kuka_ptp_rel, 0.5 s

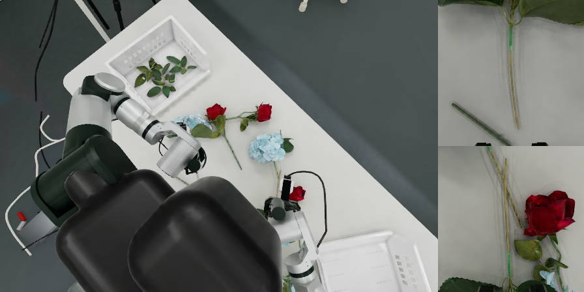R joints -32 -49 43 -129 -25 89 -61, 278 -166 178, 29 1 -96, 57 -80 17, 22. L joints -36 57 -62 -138 32 94 -48, 159 183 162, 5 8 -100, 82 -57 0, 24. Camera 153 20 1056, 13 13 -98, 72 -69 0

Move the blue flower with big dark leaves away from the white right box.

R: PTP_REL {A1 0.56, A2 1.70, A3 1.93, A4 6.21, A5 2.44, A6 -5.32, A7 -1.42}
R: GRIP(20.6)
L: GRIP(24.1)
